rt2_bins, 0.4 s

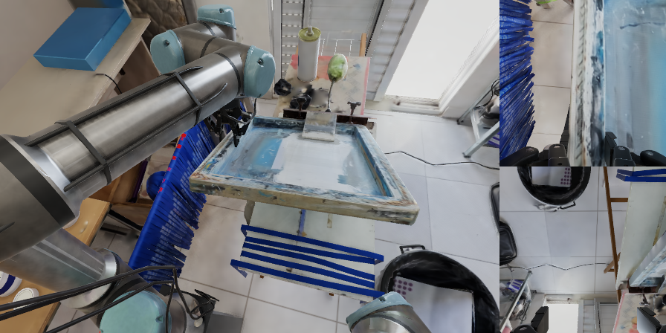R 375 -347 431, 49 0 -87, 1 100 1, 88. L 464 239 198, -31 1 -95, 5 -100 -3, 36. Camera 75 0 752, 48 24 -84, 25 -96 -13

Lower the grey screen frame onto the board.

0 128 128 128 128 128 128 0 119 128 115 128 116 128 255
